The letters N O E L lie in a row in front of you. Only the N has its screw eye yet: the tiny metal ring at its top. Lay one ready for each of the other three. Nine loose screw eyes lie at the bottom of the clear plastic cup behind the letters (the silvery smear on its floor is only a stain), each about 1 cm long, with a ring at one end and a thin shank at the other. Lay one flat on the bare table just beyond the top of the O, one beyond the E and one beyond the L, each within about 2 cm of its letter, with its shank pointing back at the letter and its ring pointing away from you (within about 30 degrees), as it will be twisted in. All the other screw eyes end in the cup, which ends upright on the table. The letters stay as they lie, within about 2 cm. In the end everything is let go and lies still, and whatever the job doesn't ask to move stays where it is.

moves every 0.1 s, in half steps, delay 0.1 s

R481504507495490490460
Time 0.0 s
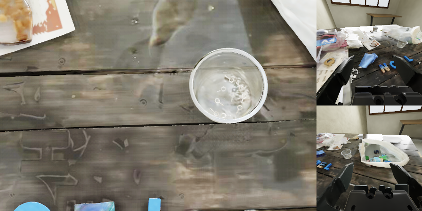C578 R574640258468529590595506531082e555647194 L434643258538525589593493463082e447647188

R465506516488480481460
R435510531480466464460
R417514536474456454460e562460498
R400518542469448446472e585446521
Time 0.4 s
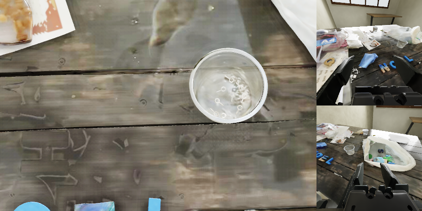C578 R567641262461540583590496544029e559645196 L434643258538525589593493463082e447647188

R387522544468442445488
R395522542471448452500
R412526533471456455500
R443524521475472468500
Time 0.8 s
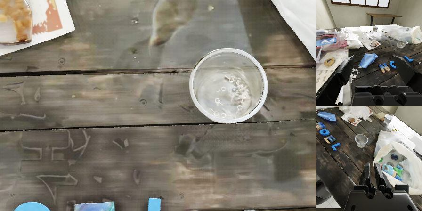C578 R548642271454566559565479573009e574635206 L434643258538525589593493463082e447647188

R462524512478482478500
R485520502485494491500
R499510502493500496500
R505502503
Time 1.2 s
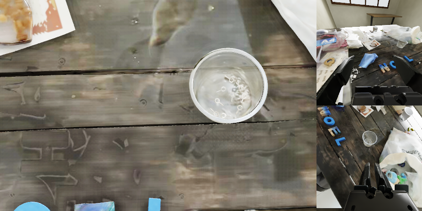C578 R540646272457578546552480583009e579629219 L434643258538525589593493463082e447647188

R506496506
R506496506
R505494508
R491498515499494490500
R477502523494486482500
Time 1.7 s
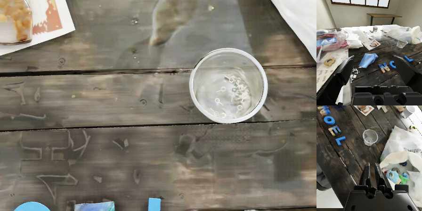C578 R540646273457578545552480583009e579628221 L434643258538525589593493463082e447647188

R454514538483470466500
R439528543473462456500
R433542553464456443500
R436560555457454436500
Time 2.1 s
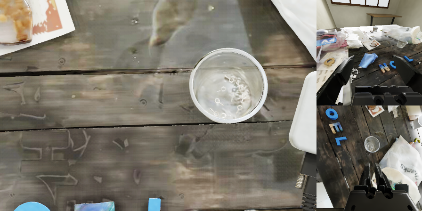C578 R528645280464588532527477594009e575618240 L434643258538525589593493463082e447647188

R453560558462458439500
R471552560469464446500
R484534553482474461500
R488516551492480472500
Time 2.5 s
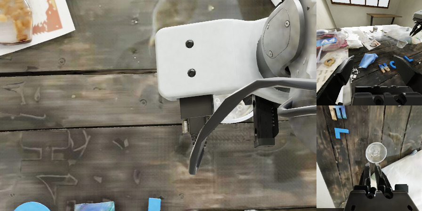C578 R517655288490599504494495600009e557608259 L434643258538525589593493463082e447647188

R498502538499490483500e456474515
R497492528502494492500e472470508
R497488517
R493488512
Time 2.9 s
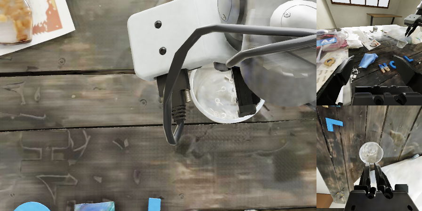C578 R517658292501600499486501599009e549605263 L434643258538525589593493463082e447647188

R492484514
R492482514506500501500
R492482514506500501500
R492480514508500502500
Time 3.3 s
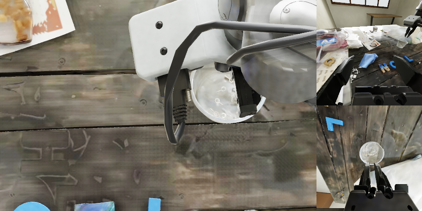C578 R517658292501600498486502599009e548605263 L434643258538525589593493463082e447647188

R492480514508500502500
R492480514508500502500
R493480515508500502500
R492480514508500502500
R492480514508500502500
R493480515508500502500
R493480515508500502500
R493480515508500502500
R493480515508500502500
R493480515508500502500
R493480515508500502500
R493484512
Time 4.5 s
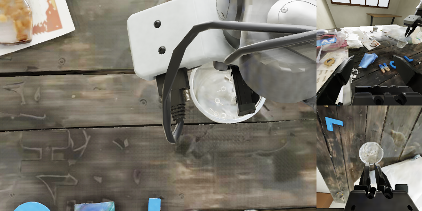C578 R516658293502600499486501599009e548605263 L434643258538525589593493463082e447647188

R495490509
R497494505
R498496503
R498496503
R498496503
R498496503
R498496503
R498496503
R498496503
hold
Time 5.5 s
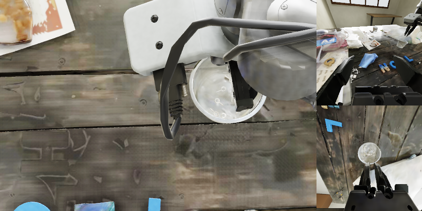C578 R516656294501600500486500599009e548604263 L434643258538525589593493463082e447647188

hold
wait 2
R497516498502500501500
R493532496506502501500
R491560495509502501500
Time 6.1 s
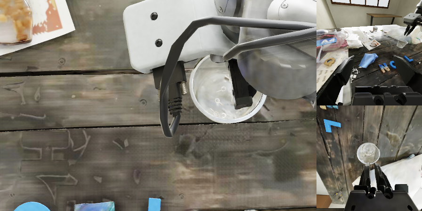C578 R516657294500600502486498599009e548605263 L434643258538525589593493463082e447647188

R490578494512502500500
R492574498509502501500
R496562502
R498544503
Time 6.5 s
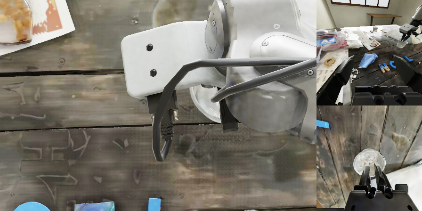C578 R514669293499600507488493599009e548612263 L434643258538525589593493463082e447647188

R501536503
R502526501
R503524499
R504518498
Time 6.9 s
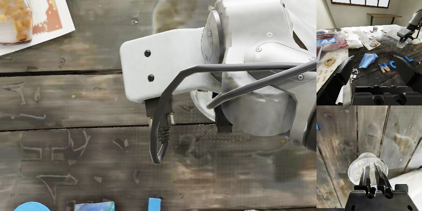C578 R514674294498600508489492599009e547616262 L434643258538525589593493463082e447647188

R503516495
R501512494
R501510494
R503508495
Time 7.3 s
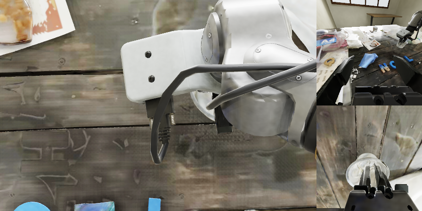C578 R514675294498600508489492599009e546617262 L434643258538525589593493463082e447647188

R503508495
R500506496
R502506497
R502504497
R502504497
R502504497
R502504497
R502504497
R502504497
R502504497
hold
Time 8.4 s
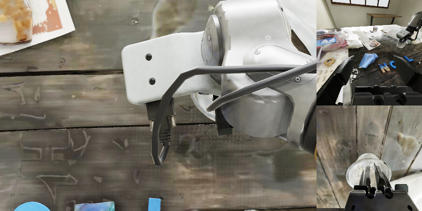C578 R514676294499600508488492599009e546617262 L434643258538525589593493463082e447647188

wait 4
R503500499
R503502499
hold
R502504501
R502504501
R500506500
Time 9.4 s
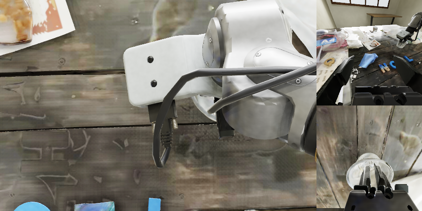C578 R514677294499600507488492599009e546617262 L434643258538525589593493463082e447647188

R498506499
R500508500
R500508500
R500508500
R498508499
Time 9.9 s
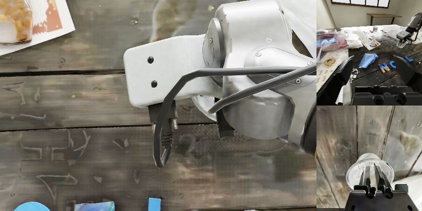C578 R514677294499600507488493599009e546617262 L434643258538525589593493463082e447647188

R498508499
R498508499
R499508497
R499508497
R499508497
R501508498
R499508497500498500495
R499508497500498500495
R501508498500500500495
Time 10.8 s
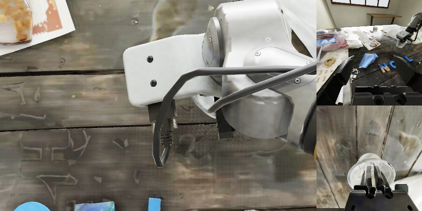C578 R514677294499600508488492599005e546617262 L434643258538525589593493463082e447647188

R502508497
R500508496
R500508496
R502508497498500499505
R502508497
R502498497
R500490496
R500480496
R502470497
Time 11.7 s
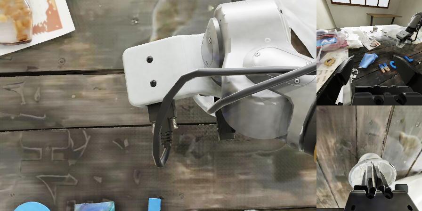C578 R514677294500600508488492599003e546617262 L434643258538525589593493463082e447647188

R499476497
R497486498
R496494500
R496494502
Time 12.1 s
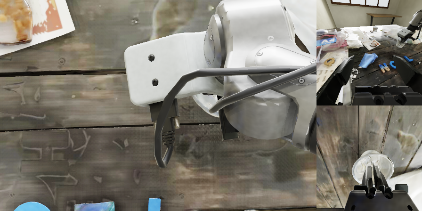C578 R515674293501600508488492599003e547615262 L434643258538525589593493463082e447647188

R496494502
R497494501
R497494501
R496494502
R496494502
R496494502
R497494501
R497494501
R497494501
R497494501
R499494502
R499494502
R499496502
R499496502
R499496502
R499496502
R499496502
R497496501
R497496501
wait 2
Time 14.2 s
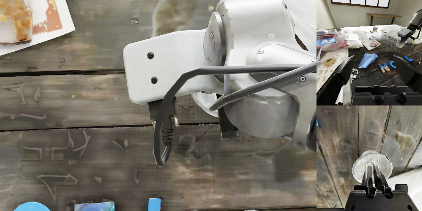C578 R515674294500600508488492599003e547615262 L434643258538525589593493463082e447647188

hold
R500478500500498500500
R501458498500496500500
R486434489500474500500
R468424476497456498500
R426454455495434497500
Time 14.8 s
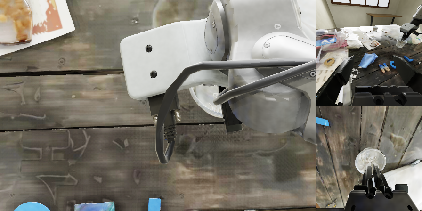C578 R513665293499600509480491598003e547610263 L434643258538525589593493463082e447647188

R396492440493426496500
R379518434494422494500
R374518438496422495500
R379520445499424495500
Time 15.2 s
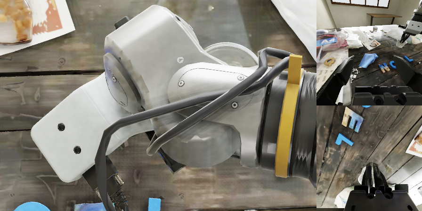C578 R494662282497600504439495579003e537607264 L434643258538525589593493463082e447647188

R380522446498426496500
R409538461498436496500
R434556474498446496500
R469560493500464496500
